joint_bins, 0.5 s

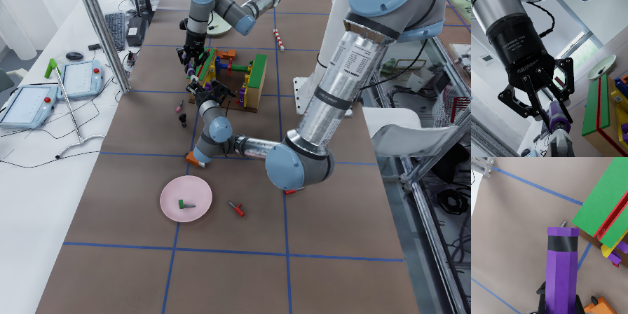R joints 38 -20 68 -84 106 133, 610 114 242, 26 16 -95, -88 -36 -30, 31. L joints -45 -118 -64 -214 -101 -344, 578 204 248, 41 -90 -11, -68 -22 -70, 11. Camera 377 1112 1026, 3 -58 -82, -100 -4 0

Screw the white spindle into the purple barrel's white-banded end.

128 128 128 128 128 128 0 128 128 128 127 128 130 0
